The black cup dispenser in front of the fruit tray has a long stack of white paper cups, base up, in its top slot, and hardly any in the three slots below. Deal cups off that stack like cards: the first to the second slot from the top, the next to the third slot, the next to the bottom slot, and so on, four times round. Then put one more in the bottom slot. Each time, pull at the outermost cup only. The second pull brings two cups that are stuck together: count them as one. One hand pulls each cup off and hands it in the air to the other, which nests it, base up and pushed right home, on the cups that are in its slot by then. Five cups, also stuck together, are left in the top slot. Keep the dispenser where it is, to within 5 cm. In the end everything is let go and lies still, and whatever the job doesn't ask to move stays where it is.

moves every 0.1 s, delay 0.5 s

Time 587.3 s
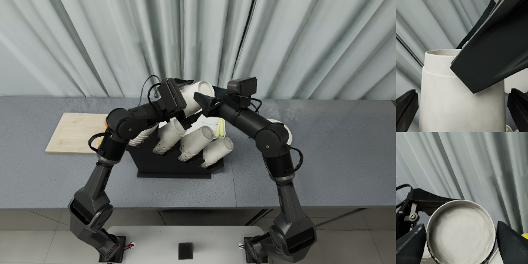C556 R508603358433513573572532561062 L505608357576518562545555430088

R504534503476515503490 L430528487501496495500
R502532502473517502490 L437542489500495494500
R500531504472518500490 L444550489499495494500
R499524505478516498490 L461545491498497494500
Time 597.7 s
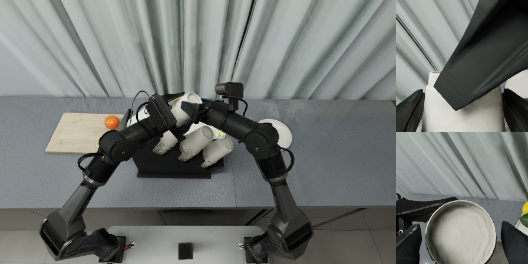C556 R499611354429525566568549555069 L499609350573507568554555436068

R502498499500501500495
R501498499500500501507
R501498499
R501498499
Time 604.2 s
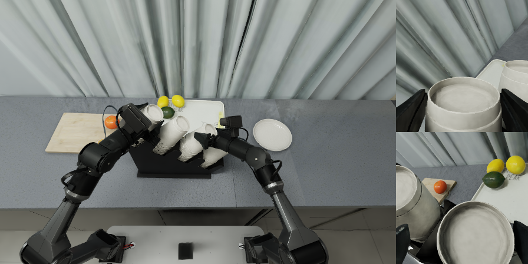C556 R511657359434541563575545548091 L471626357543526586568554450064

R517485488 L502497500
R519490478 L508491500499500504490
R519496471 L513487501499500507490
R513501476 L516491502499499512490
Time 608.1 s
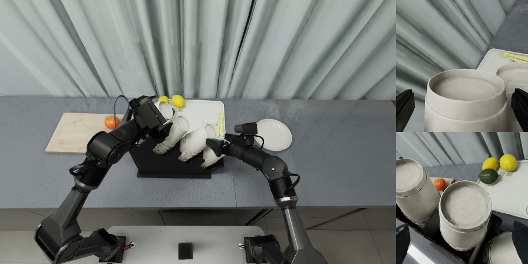C556 R521654351435541564575545548091 L477625358544535583552565445088

L505502493497507496500
L506502493497505497500
L506502494497504497500
L506502494497503497500
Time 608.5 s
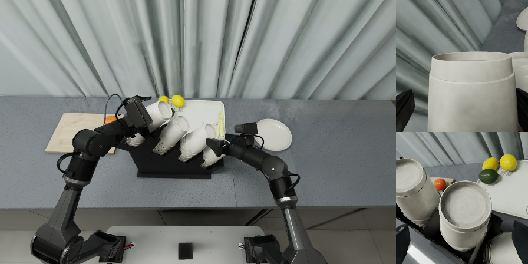C556 R521654351435541564575545548091 L473627358555534576547562438088

L506502494497503497500
L505502495498503497500
L504502497498502498500
L502501498
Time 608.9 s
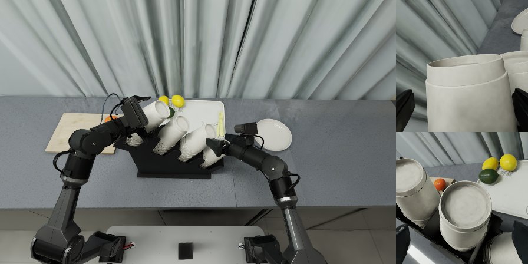C556 R521654351435541564575545548091 L472627358559533574546562436089

hold
hold
hold
hold
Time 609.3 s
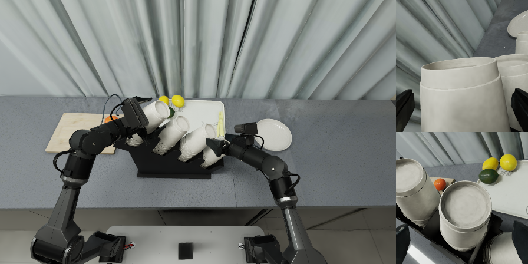C556 R521654351435541564575545548091 L473627357561533572545560434089

R500500500500500500492 L500499500500500500477
R500500500500500500492 L500499500500500500477
L500499500500500499487
L500499500500500499494
L500499500500500500494
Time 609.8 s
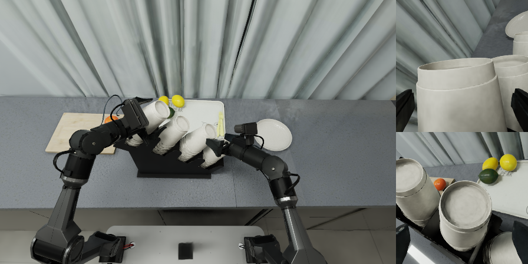C556 R521654351435541564575545548091 L474627357562533571545559433089

L500500500500500500495
R502492501502500501500 L500500500500500500505
R504484501504499502500
R508462504507498503500 L503496500
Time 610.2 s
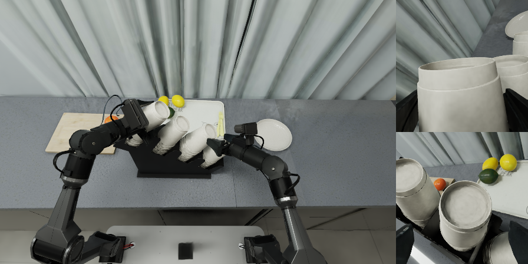C556 R521654351435541564575545548084 L474627357562533571545559433071

R511442506510497504500 L506494500
R513428508512496505500 L518483500
R513425509511496506500 L527476502
R511426509511496506500 L533471503
R509427510510496507500 L533470503500498501500
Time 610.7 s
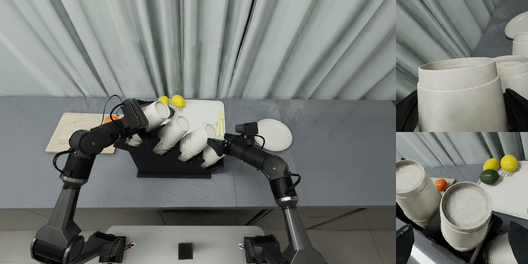C556 R522652351434539564574546549084 L474627357562533571546558433071

R504441510508497506500 L532472504501498499500
R500454511506498506500 L530473505503498498500
R497473511503499505500 L538479509506499495500
R496486511502500504500 L547484511508500494500
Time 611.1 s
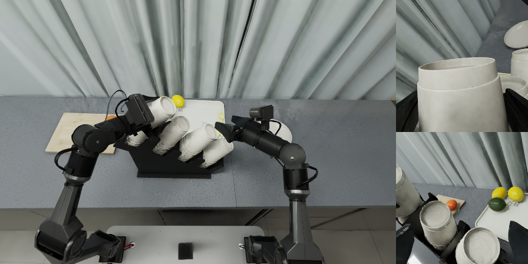C556 R526628354430527566570542558084 L480620355563532570545559433071

R497493509 L555493515508501492500
R500494507 L558497517509501491500
R502493505501502502500 L545498515509500492500
R503493505501503502500 L531495511509499493500
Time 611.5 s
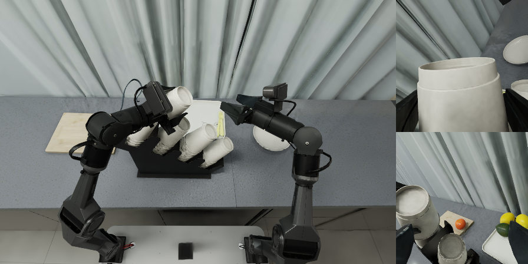C556 R527609357426518565566539564084 L493610355565530570546558432071

R503494504501503502500 L512488505508498495500
R503495505501502502500 L500484501507498496500
R502496505501502502500 L494483499506498497500
R502497503 L492482498507497498500
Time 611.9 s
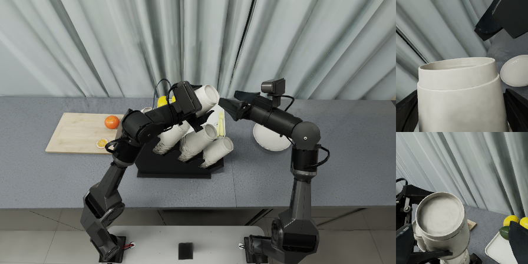C556 R525608358425517564565539565084 L514612359570524568547557432071

R501497502 L492483498507497498500
R500499500 L492483498506498498500
L492485498505498498500
L493487497504499499500
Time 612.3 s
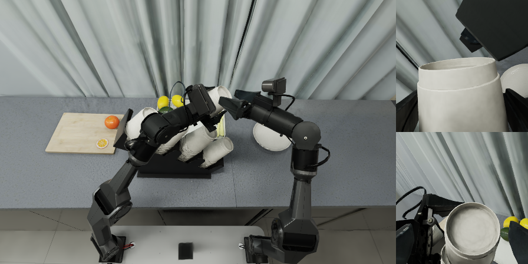C556 R525608359425516565565540565084 L521615361571520567548556432071

L495490498503499499500
L497495499
hold
hold
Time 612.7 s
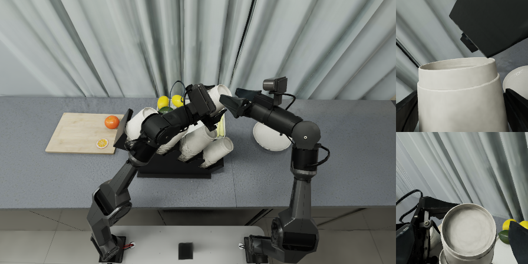C556 R526607359426515566565540564084 L521614362570518569549557434071

hold
hold
R491500503499500496495
R483500507498500493495
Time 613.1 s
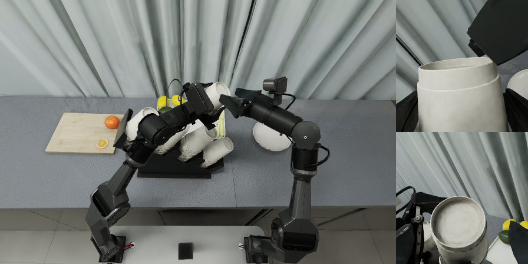C556 R526607359426515566565540564084 L519611361570515570551558437071

R482502510499500494495
R486506512499500496495
R493506509499501498495
R499501506500502499495
R502498503501502500495
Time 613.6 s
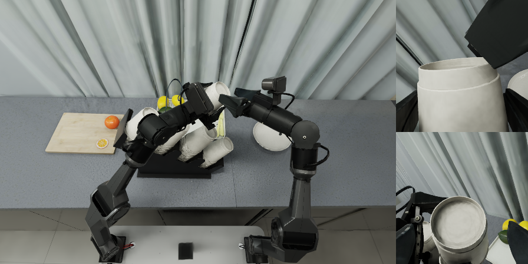C556 R524606360426516566566539564081 L519611361570515570551558437071

R502496501501501500495
R502496501502501500495
R502497500501501500495
R502497500501501500495
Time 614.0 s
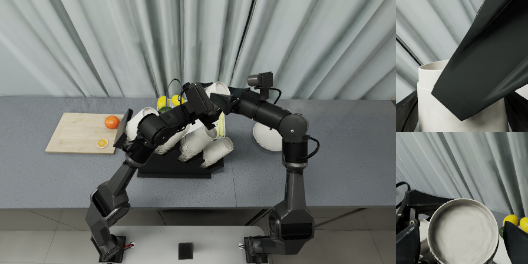C556 R519609363426521564566538565074 L519611361570515570551558437071

R502498500501501500495
R501498500501501500495
R501499500501501500495
R501499500501501500495
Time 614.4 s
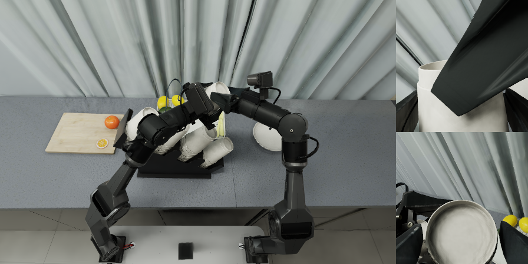C556 R519609363426521564567538564066 L519611361570515570551558437071

R501499500501501500507
hold
R501499500500500500490 L499501499500500500520
L498501498500500500520
